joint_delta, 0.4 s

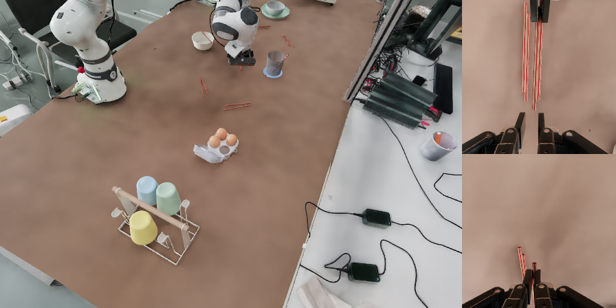R joints 17 35 25 -115 25 148 76, 415 -62 43, -23 37 -90, -86 -51 1, 8. L joints -25 32 -29 -116 25 141 -14, 353 53 51, -1 2 -100, -83 -56 0, 19. Camera 848 -1139 871, -21 54 -82, 89 44 6

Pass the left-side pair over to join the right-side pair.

R505532497510498523491500 L448465558457456523133500
